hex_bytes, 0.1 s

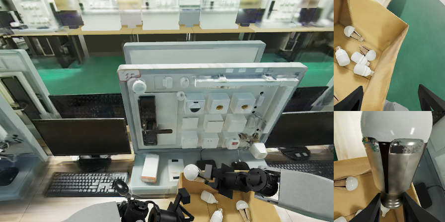R 160 618 323, -55 72 42, 27 -32 91, 26. L 91 623 171, 87 49 1, 29 -50 -82, 68. Base. Camera 980, 0 64 77, 100 0 0

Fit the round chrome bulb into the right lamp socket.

81D82B7D17F283171AE8386A7D77B97E586475D2F8800800800
